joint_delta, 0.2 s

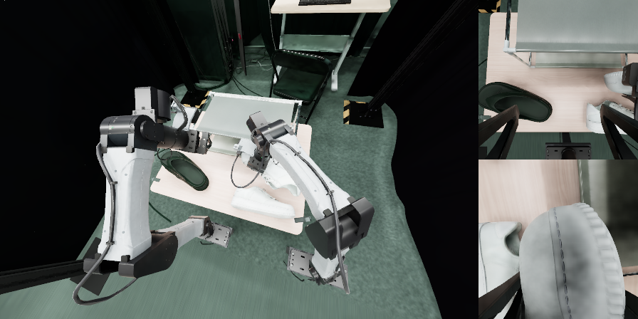R joints 41 115 111 -74 -9 -41, 311 73 166, 5 25 -97, 99 -13 2, 66. L joints 13 77 99 -84 6 11, 274 276 316, 49 0 -87, 2 -100 1, 97. Camera 59 3 717, 40 23 -89, 27 -95 -13

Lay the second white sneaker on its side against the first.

R524536504509568465460 L501500500500500500501
